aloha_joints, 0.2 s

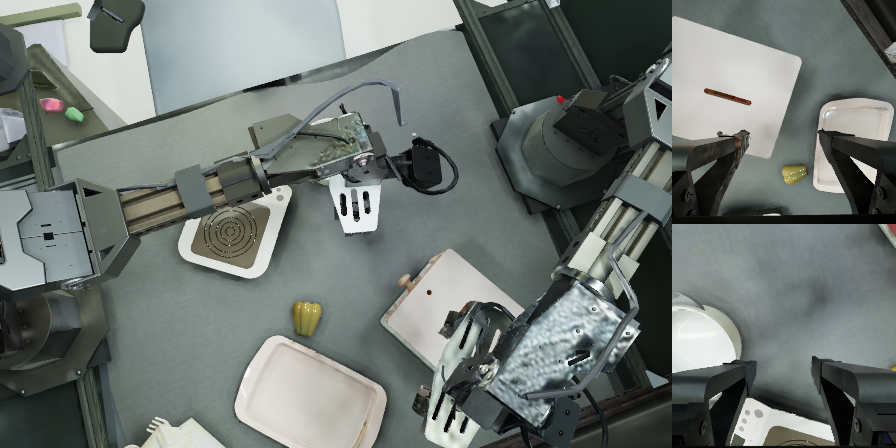R joints 1 38 -38 0 87 17, -15 70 122, 0 2 -100, 97 -26 0, 41. L joints 34 17 -13 0 86 -103, 241 98 183, 0 -1 -100, 72 -69 1, 60. Camera 150 -3 756, -21 6 -98, 33 95 -1
[0.598, 0.289, -0.230, -0.001, 1.498, -1.801, 0.94, 0.019, 0.670, -0.666, 0.005, 1.517, 0.295, 0.64]

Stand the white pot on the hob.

[0.598, 0.289, -0.230, -0.001, 1.498, -1.801, 0.95, 0.088, 0.674, -0.628, 0.001, 1.484, 0.356, 0.62]
